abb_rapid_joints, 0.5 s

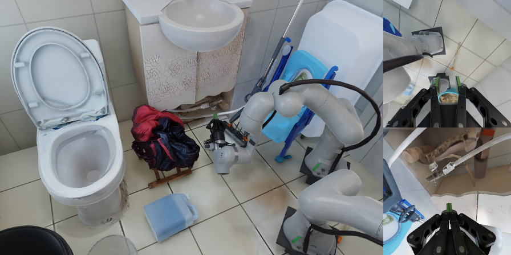R joints 21 57 13 -105 -108 62 -4, 613 -153 248, 54 -77 34, 72 63 28, 0. L joints -31 -67 -61 -124 -47 78 19, -214 -143 461, 11 7 -99, -99 10 -10, 46. Camera 221 913 1295, 32 -62 -72, -87 -49 4
T_ROB_R: MoveAbsJ [20.6,57.4,13.2,-105.5,-107.8,62.5,-3.6], vmax, fine, tool0;
T_ROB_R: g_MoveTo 0.0;
T_ROB_L: MoveAbsJ [-30.8,-67.2,-60.9,-123.9,-47.4,77.8,19.1], vmax, fine, tool0;
T_ROB_L: g_MoveTo 45.9;

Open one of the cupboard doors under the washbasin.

T_ROB_R: MoveAbsJ [23.3,57.7,7.2,-105.8,-117.5,65.6,-13.4], vmax, fine, tool0;
T_ROB_L: MoveAbsJ [-31.3,-69.7,-69.2,-127.7,-51.7,83.9,20.1], vmax, fine, tool0;
T_ROB_L: g_MoveTo 46.1;
